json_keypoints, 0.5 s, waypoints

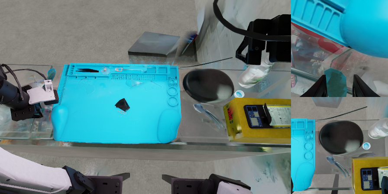R 275 -225 303, 46 1 -89, -1 -100 -2, 98. L 240 389 16, 0 1 -100, -89 -46 0, 31. Camera 64 5 550, 41 1 -91, 3 -100 0
{"right": {"points": [219.8, -226.6, 409.1, 276.0, -166.0, 303.9, 274.4, -284.2, 301.4]}, "left": {"points": [240.1, 388.2, 136.4, 216.9, 377.1, 16.4, 262.6, 400.9, 16.5]}}

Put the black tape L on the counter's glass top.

{"right": {"points": [219.7, -226.5, 409.1, 275.9, -165.9, 303.9, 274.3, -284.1, 301.3]}, "left": {"points": [244.8, 387.3, 166.4, 221.5, 376.9, 46.5, 266.9, 399.0, 46.3]}}
